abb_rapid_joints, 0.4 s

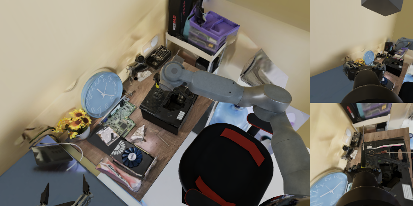R joints 24 60 -47 74 146 13 78, 716 -176 151, 52 -13 -85, -75 -54 -38, 26. L joints 120 -35 -109 -140 -89 35 -2, 415 322 341, 93 -25 -27, -27 -96 -1, 101. Camera 152 172 994, 47 -27 -84, -50 -87 0
T_ROB_R: MoveAbsJ [24.1,59.6,-46.8,74.1,146.1,12.6,77.6], vmax, fine, tool0;
T_ROB_R: g_MoveTo 25.7;
T_ROB_L: MoveAbsJ [120.1,-35.2,-108.9,-140.5,-89.4,34.9,-1.9], vmax, fine, tool0;
T_ROB_L: g_MoveTo 101.0;

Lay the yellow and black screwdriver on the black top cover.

T_ROB_R: MoveAbsJ [22.5,56.5,-47.7,79.7,146.1,11.1,76.9], vmax, fine, tool0;
T_ROB_R: g_MoveTo 13.2;
